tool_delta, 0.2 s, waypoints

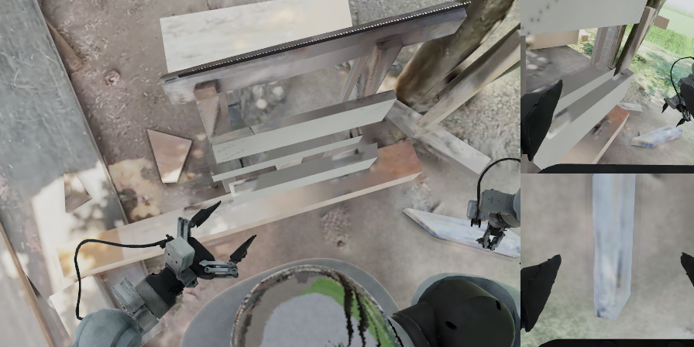R 569 1331 187, 0 100 0, 23 0 97, 92. L -42 930 139, 70 15 69, 71 -26 -66, 92. Camera 1492, 0 97 23, 100 0 0

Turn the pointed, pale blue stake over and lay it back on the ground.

R485499548500499500500 L500501501500500500500
